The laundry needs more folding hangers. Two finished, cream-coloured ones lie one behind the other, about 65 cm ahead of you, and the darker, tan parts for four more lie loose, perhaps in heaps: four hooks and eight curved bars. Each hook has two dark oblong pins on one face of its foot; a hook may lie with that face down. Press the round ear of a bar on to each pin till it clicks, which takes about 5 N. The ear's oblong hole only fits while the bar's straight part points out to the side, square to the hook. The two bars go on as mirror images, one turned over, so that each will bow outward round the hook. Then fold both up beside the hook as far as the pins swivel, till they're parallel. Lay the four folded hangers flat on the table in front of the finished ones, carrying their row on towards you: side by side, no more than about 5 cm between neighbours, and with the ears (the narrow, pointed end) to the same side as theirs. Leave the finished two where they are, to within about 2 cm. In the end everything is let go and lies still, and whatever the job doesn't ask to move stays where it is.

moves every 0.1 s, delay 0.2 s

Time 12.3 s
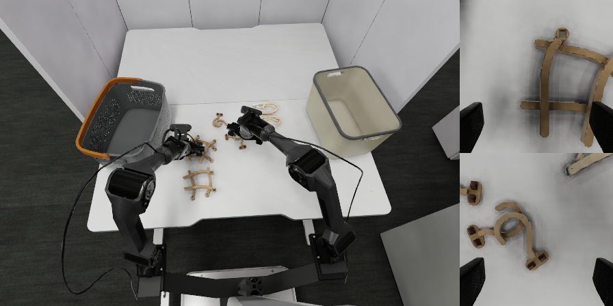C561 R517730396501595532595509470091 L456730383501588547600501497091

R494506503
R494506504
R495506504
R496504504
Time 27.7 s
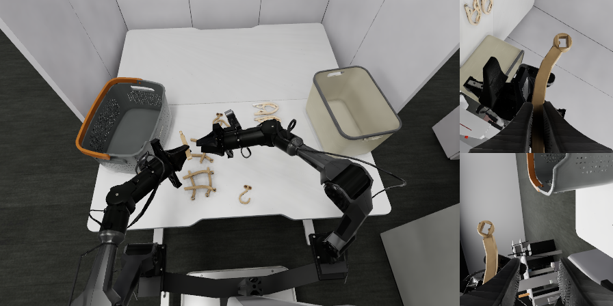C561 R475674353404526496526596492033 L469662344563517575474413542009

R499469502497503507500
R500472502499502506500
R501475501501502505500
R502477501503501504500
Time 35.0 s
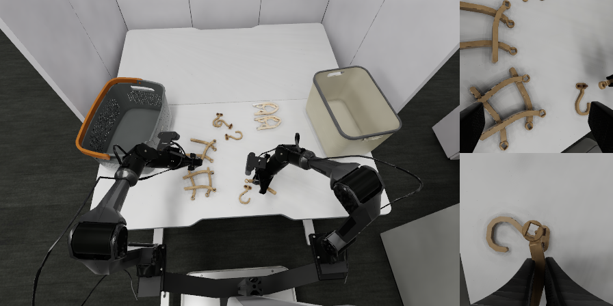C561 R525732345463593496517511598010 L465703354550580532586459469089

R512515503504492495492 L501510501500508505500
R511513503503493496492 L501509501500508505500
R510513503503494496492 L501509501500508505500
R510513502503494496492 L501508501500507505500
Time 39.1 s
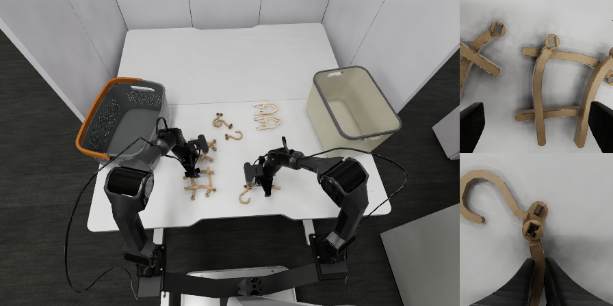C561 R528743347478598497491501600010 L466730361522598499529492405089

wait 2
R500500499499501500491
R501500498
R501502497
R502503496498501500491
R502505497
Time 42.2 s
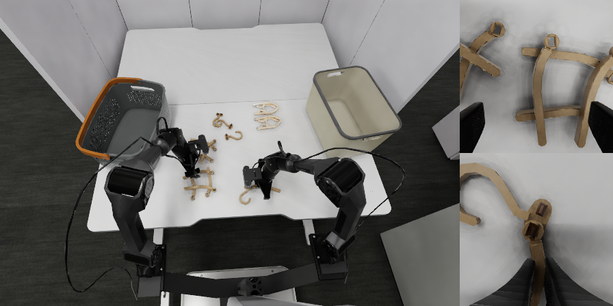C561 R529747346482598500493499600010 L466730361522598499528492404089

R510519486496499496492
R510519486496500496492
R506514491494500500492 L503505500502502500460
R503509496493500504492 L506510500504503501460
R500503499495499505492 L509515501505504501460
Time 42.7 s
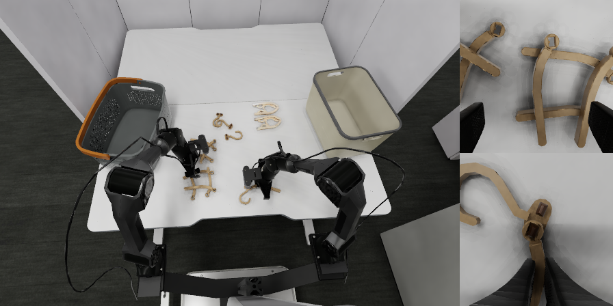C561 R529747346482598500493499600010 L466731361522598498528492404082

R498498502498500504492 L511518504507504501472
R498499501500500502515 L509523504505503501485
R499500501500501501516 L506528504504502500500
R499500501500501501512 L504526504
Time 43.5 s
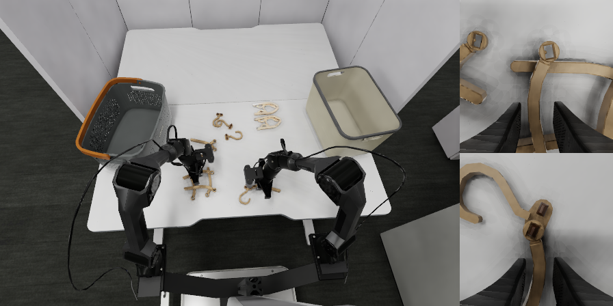C561 R529746346478598496491502600024 L470742360520598503521498402028

R524468519511511498476 L502504502
R524479519510511497490 L502503502
R529486519511512496500 L502502501
R532489522514514496500 L502502502
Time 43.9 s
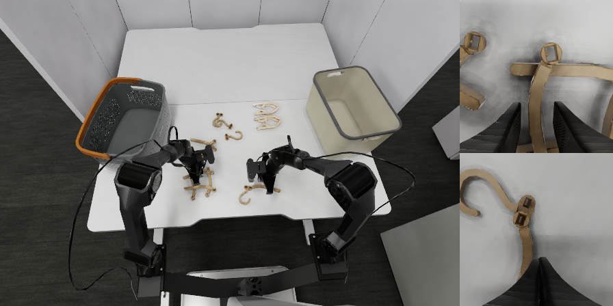C561 R533736351479598505499495600000 L470744361520598503521499402028

R526491519512511497500 L502502502
R528490522514512499500 L502502501
R531489524516514499500
R525491519513511500500
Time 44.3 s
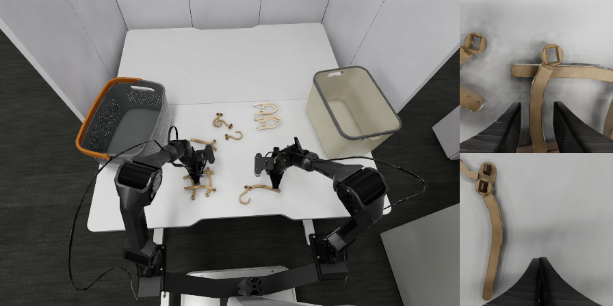C561 R540734356484597517510485598000 L470744361520598503521499402028

R525489520514512501500 L500501500500500500472
R527487522517512502500 L499500500500500500472
R530484524520514505500 L499500500500500500486
R529483524521514508500 L500500500500500500491
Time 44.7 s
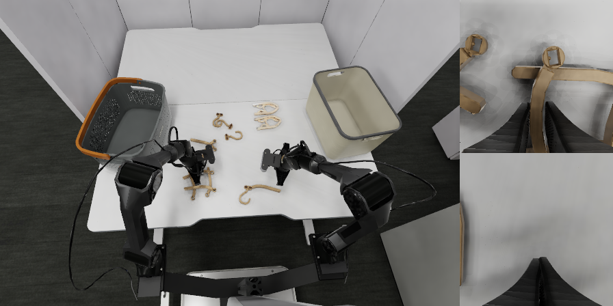C561 R548732362488594532523471593000 L470744361520598504522499402012

R522484518519512513500 L500485500500500500491
R515485512518509517500 L499470500500500500491
R505492499512505520500 L508460499500504500491
R497497489506503522500 L516454499500509500491
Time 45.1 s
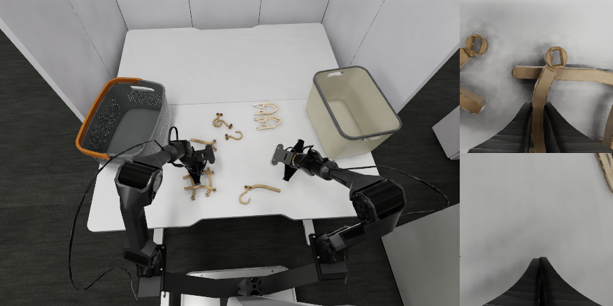C561 R557729370487584552540456581000 L471743361521598503522499402010

R493499488503501517500 L516463499501510500491
R489504479496499518500 L523475496501515500491
R486508471492497519500 L531485494501520500491
R484514462487497520500 L539492493501524500491
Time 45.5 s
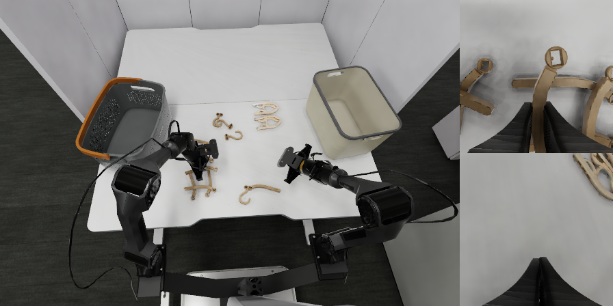C561 R558729367474577558552460575000 L475733361522598501515498401010

R484516457484496518500 L541500491500525500491
R488510469488497513500 L527502493499518500491
R490512470487498511500 L525506493499517500491
R491513471486499509500 L525507494500516500491
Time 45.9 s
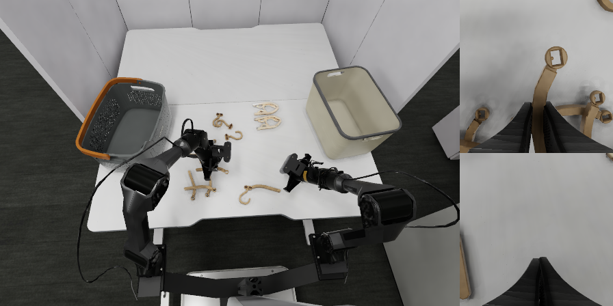C561 R554733357459578547556481580000 L488731359522597496491498400010

R492515471485499508500 L527508494500516499491
R494511479489499506500 L524508494499514499491
R496507486494499503500 L519507495499511499491
R498503491497499502500 L515506496499509499491
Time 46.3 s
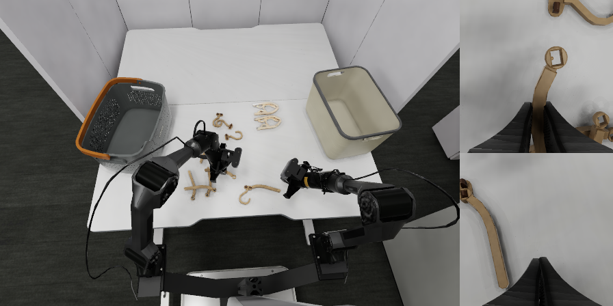C561 R552736350452580536557497582000 L496735357522597492474498404010

R498503493 L512504497500507499491
R498502494 L510503498500506499491
R498502494 L509502499500505499491
R499502495 L509502500500505499491
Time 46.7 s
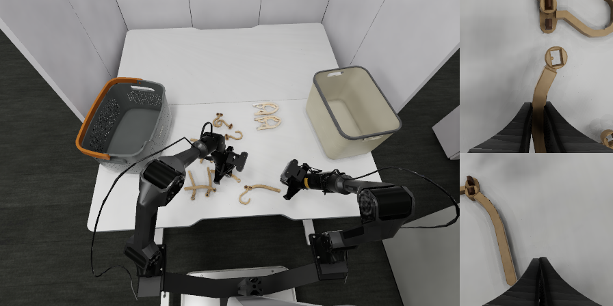C561 R552737349451580534556500583000 L500738355521597489465497406010

R500501497 L509501499500505499491
L509501499500504499491
L506499499500503499491
L504498500
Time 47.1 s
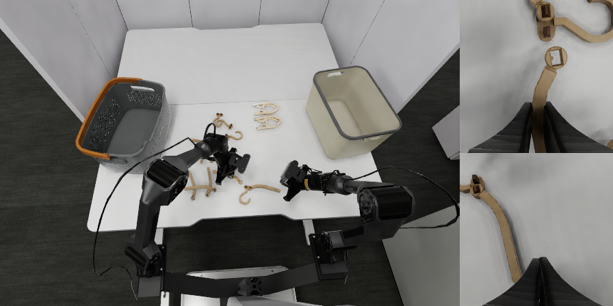C561 R551737347450580533556501583000 L503740355521597487460497409010

L502497501
L502497502
L502496502
L502496502
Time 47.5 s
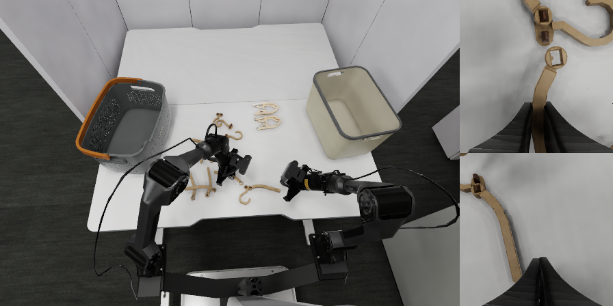C561 R551737347450580533556501583000 L503740354521597487459497409010

L501497501
L500498500
hold
hold
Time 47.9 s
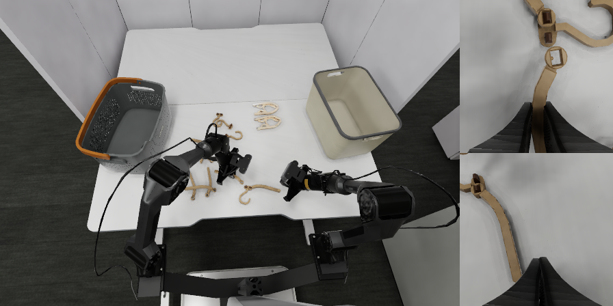C561 R551737347450580533556501583000 L504740355522597488458498409010

hold
hold
L504503500501501501491
L508506499502502501491
L509508498502503502491
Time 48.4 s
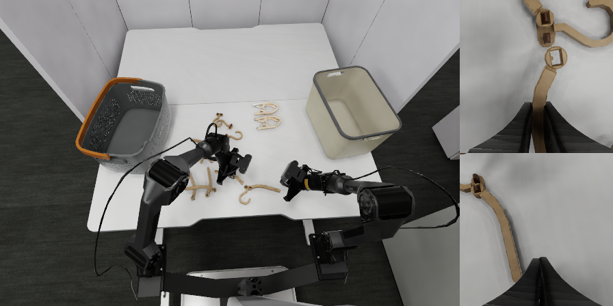C561 R551737347450580533556501583000 L504740355522597487458497409010

L506508499502502502491
L505507502502502502491
L505507503502501501491
L506507503503502501491
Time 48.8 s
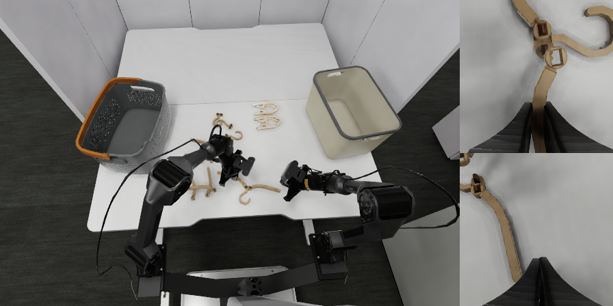C561 R551737347450580533556501583000 L507741353521597486455497411010

L506508502503502502491
L505507502503502502491
L503505503
L501504503
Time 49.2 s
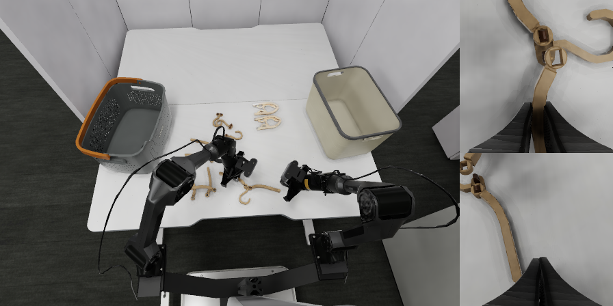C561 R551737347450580533556501583000 L508743353519597486453497412010

L500503504
L500502504
L500502504
L500502504
L500502503
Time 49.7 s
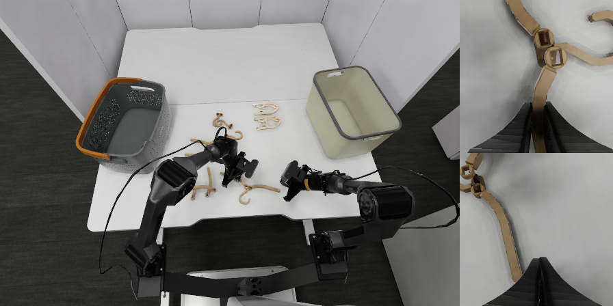C561 R551737347450580533556501583000 L509744353518597487452497412010

hold
hold
hold
hold
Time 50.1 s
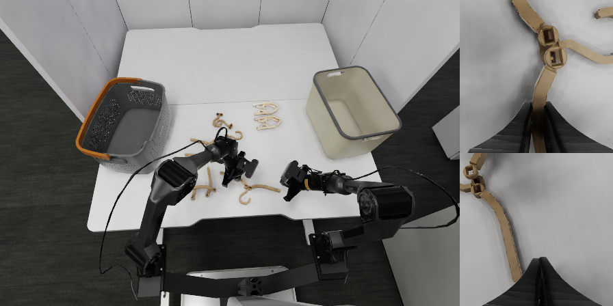C561 R551737347450580533556501583000 L509744354518598488452498412010

L500500500
L500500501
L500502500
L499503499
L499504499
L499505499
L498507498
L498507498
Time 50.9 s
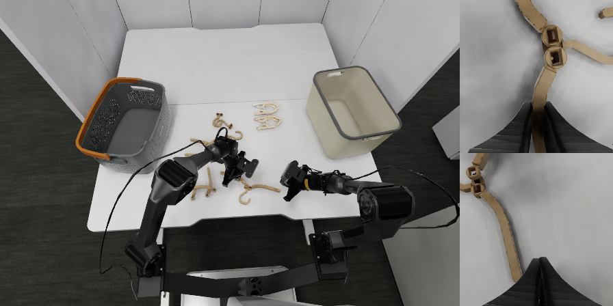C561 R551737347450580533556501583000 L509745354518598489453499412010

L498508498
L499508498
L497512496498499502491
L495516493497500504491
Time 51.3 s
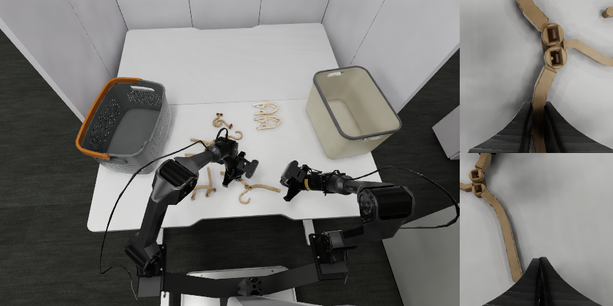C561 R551737347450580533556501583000 L509746354518598489453499412010

L493520491495500505491
L491524489494500506491
L491523489494500506491
L489525487494500506491
L488527486493500506491
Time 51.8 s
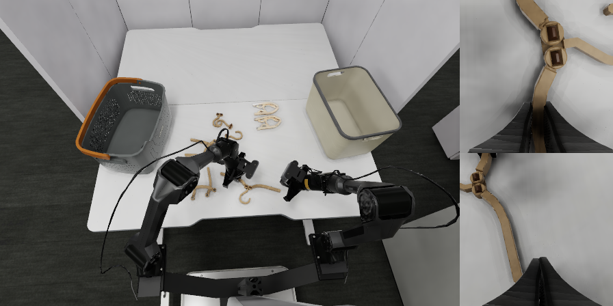C561 R551737347450580533556501583000 L509747354517598488453497412010

L487529485492501506491
L486531484491501507491
L486533483491501508491
L485532483494501506491
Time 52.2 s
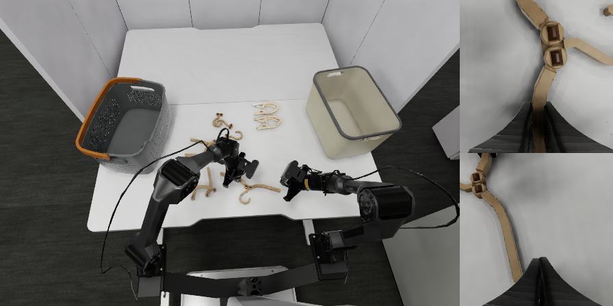C561 R551737347450580533556501583000 L509747354516598487454496411010

L485532483498501505491
L486531484501501504491
L486530485502501503491
L487530484500502504491
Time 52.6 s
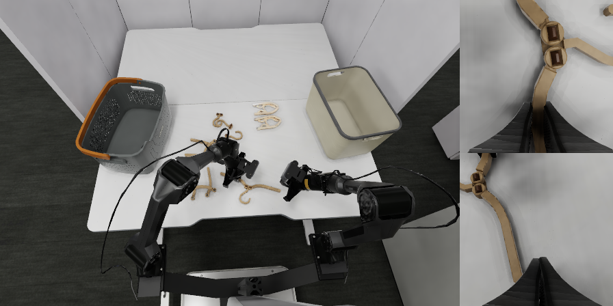C561 R551737347450580533556501583000 L509747354517598489454498411010

L487530484497502505491
L487530484495502506491
L487530484495502506491
L487530484495502506491
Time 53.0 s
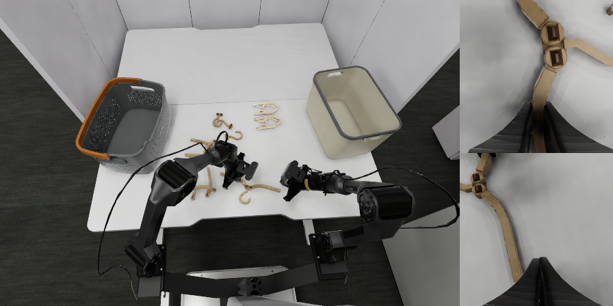C561 R551737347450580533556501583000 L509747354519598494454503411010

L487530484495502506491
L487530484495502506491
L487530484495502506491
R495510503 L491523489493501504491
R491520507 L495515493491501502491
R488524510 L498507496493501501491
R488523512 L500499500496501499491
R490517512 L500496500
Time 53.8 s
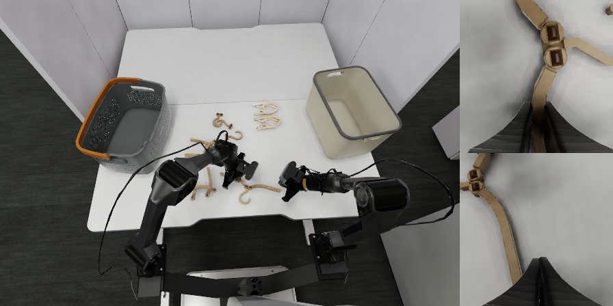C561 R550741348449580531556503583000 L509747354519598491454501411010

R491512511 L499494499
R493505502 L500494500499497500491
R494501493 L499495500499495500491
R498501487501501500500 L500495501499491499491
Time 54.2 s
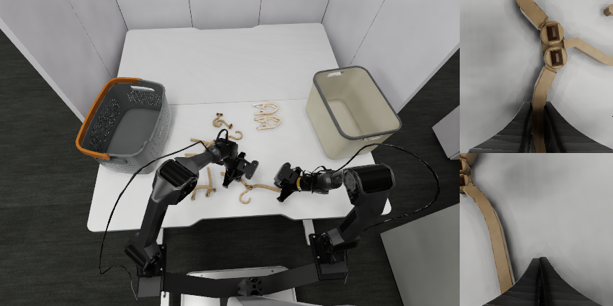C561 R547747350450581532556502583000 L510747354519598490453500412010

R500501484500502499500 L500495502499489499491
R501501481499503498500 L501495503499484499491
R501501480499503498500 L502495504500481499491
R499501479499503498500 L503494505500477499491
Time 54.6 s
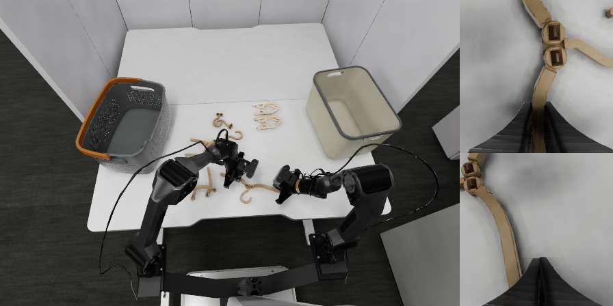C561 R546747347450580534558502582000 L509747354519598490460498408010

R497500479499504497500 L504494505501476499491
R495500481499504497500 L504494505501475499491
R494500484499504497500 L504494506501475499491
R492500487499505498500 L505493506501475499491
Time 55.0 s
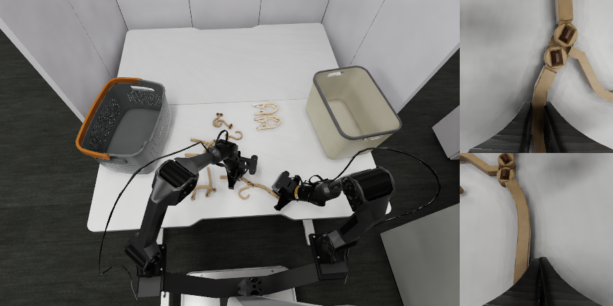C561 R545747341452581534560502580000 L510747356520598494483498401010

R490500489499505498500 L505493506501475499491
R491501492499505498500 L505493506502475499491
R492500495499504497500 L505493506502474499491
R491500498499504497500 L506493506502474499491
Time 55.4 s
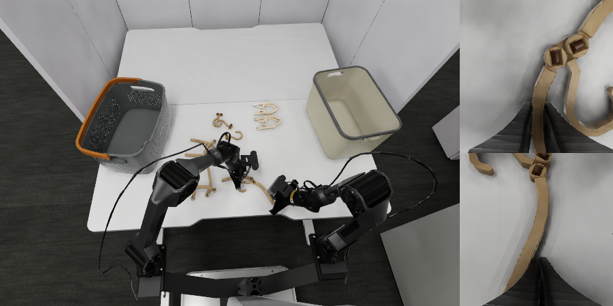C561 R541747337455582536564502577000 L512747357519598500511498401010

R489500500499504497500 L506493506501475499491
R486500503499504498500 L506492507501475499491
R484501506499504498500 L507492508502475498491
R481501509498504498500 L508493509502475498491
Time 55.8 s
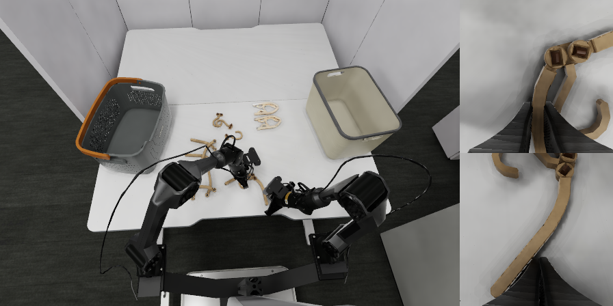C561 R538747336459583537568501574000 L513747358517598506538499407010

R480501510498504498500 L508494508502476498491
R482501510498504498500 L508495508502478499491
R484501510499503499500 L507497506501481499491
R486501509499502499500 L505497505501484499491
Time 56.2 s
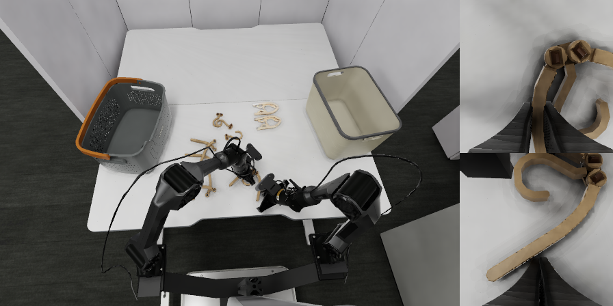C561 R532747339462584538571500570000 L515746360515598512561501421010

R487501508 L503498503500487500491
R491501504 L502501502500492500491
R495501501 L501504501500496500491
R502497495 L500503500
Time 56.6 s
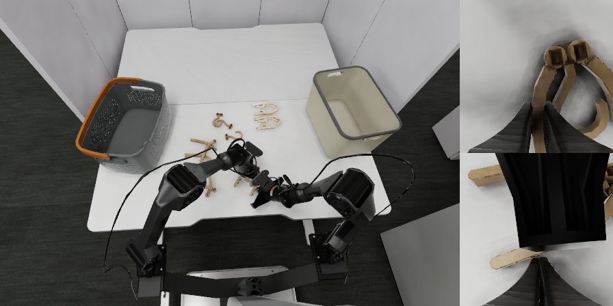C561 R528747343463584539573500568000 L516746362513598516574501433010

R506493492
R506492491
R506491491
R505491493
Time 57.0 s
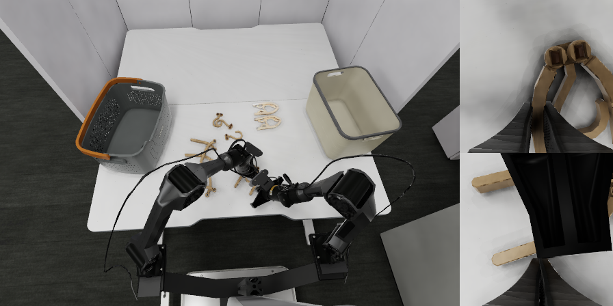C561 R528746342463585539573500569000 L516747362512598516576501435010

R504491493
R504491493
R504491492
R504491492
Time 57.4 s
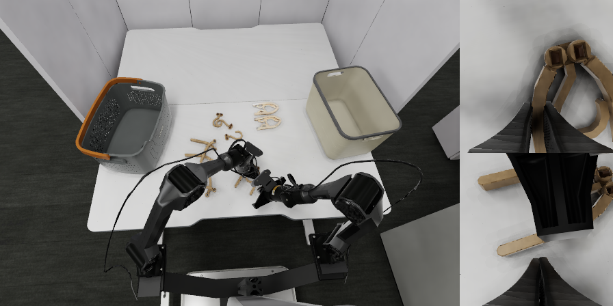C561 R530744341464585539573500568000 L517747362512598516576501435010

R503493493
R502496494
R500498495
R500499496
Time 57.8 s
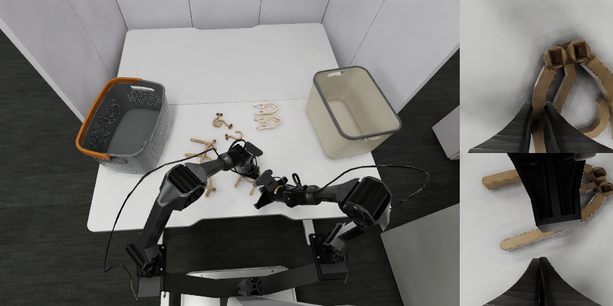C561 R531741340464585539573500568000 L517747362512598516576501435010

R500498496
R500498496
R499499497
R500500498
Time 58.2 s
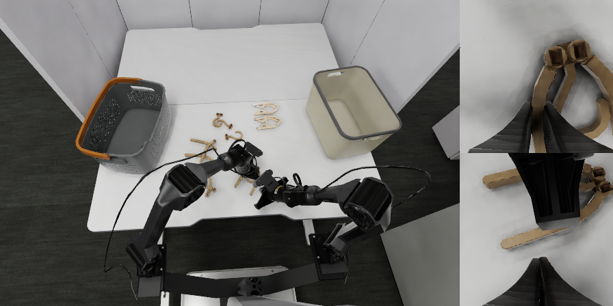C561 R531741340464585539573500568000 L516747362512598516576501435010

hold
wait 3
L500500500500500500514
L500500500500500500510
L500499500500500500507
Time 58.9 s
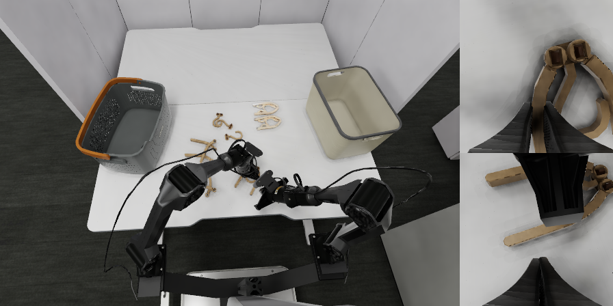C561 R531741339464585538573500569000 L516747362512598516576501435011

hold
hold
hold
hold
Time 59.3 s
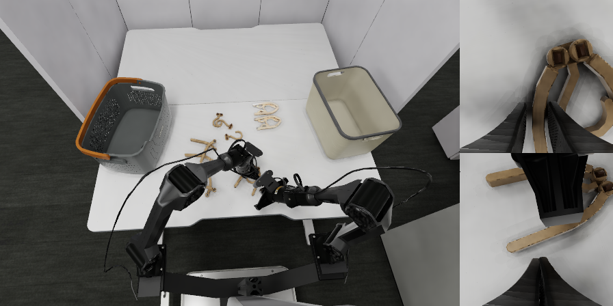C561 R531741339464585538573500569000 L516747362512598516576501435019

hold
R493493501502493499540 L500485500
R487486502503486498540 L500470501
R487487502503487498540 L500472501
R487488504504487497540 L497471512502497499540
R487489504504486497540 L493473521504495497540
R486489504505485496539 L490472528505493497540
